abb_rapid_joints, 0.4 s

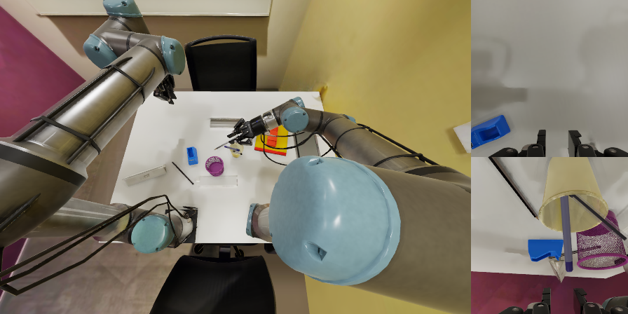R joints 77 -85 124 -89 -38 -137, 383 5 165, -21 86 -47, -97 -24 0, 27. L joints 77 -83 94 -99 -91 90, 542 270 246, -5 -2 -100, 98 -21 -4, 26. Camera 71 -14 764, 35 0 -94, 0 -100 0
T_ROB_R: MoveAbsJ [77.3,-85.3,123.7,-88.5,-37.8,-136.6], vmax, fine, tool0;
T_ROB_R: g_MoveTo 26.5;
T_ROB_L: MoveAbsJ [77.4,-82.7,94.2,-99.1,-91.5,89.6], vmax, fine, tool0;
T_ROB_L: g_MoveTo 26.1;

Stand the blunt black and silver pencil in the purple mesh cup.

T_ROB_R: g_MoveTo 26.3;
T_ROB_L: MoveAbsJ [82.5,-79.8,97.8,-97.6,-96.1,65.2], vmax, fine, tool0;
T_ROB_L: g_MoveTo 25.5;
